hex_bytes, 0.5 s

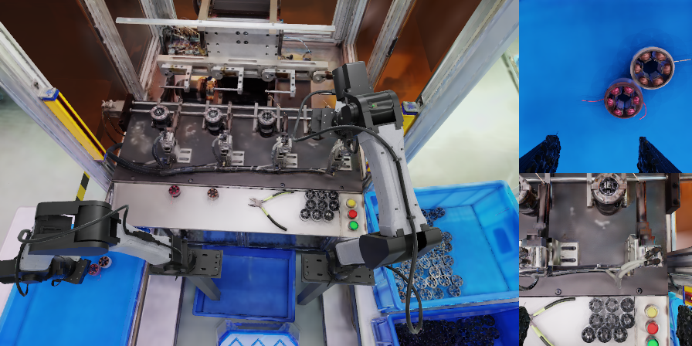R 196 648 469, 2 88 47, 100 1 -7, 94. L -536 981 195, -11 97 20, 96 15 -25, 51. Camera 1076, 1 88 47, 100 -1 0

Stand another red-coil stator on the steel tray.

8008008008008008000007FE8048057F180280177B
